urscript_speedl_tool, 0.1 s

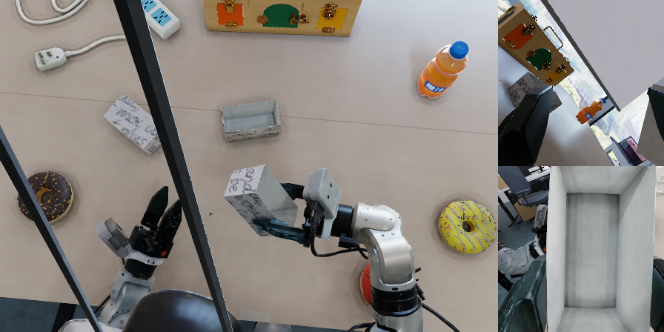R 24 727 159, -96 13 23, 26 33 91, 54. L -128 780 181, 41 -33 85, 40 -77 -49, 73. Camera 917, 0 96 29, 100 0 0

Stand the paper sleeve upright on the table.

speedl(in_tool([-0.087, 0.037, -0.043, -0.08, -0.68, -0.23]), a=5) # right
rq_move(100) # right
speedl(in_tool([0.025, -0.058, 0.032, 0.62, 0.07, 0.31]), a=5) # left
rq_move(25) # left
